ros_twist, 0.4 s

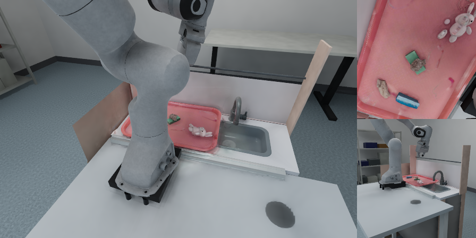R 277 -11 263, -16 24 -96, -90 -44 4, 67. Camera -404 -233 541, 76 26 -60, 32 -95 0

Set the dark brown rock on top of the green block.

twist: {linear: {x: -0.001, y: -0.001, z: 0.000}, angular: {x: -0.01, y: 0.00, z: 0.00}}
gripper: {position: 0.068}
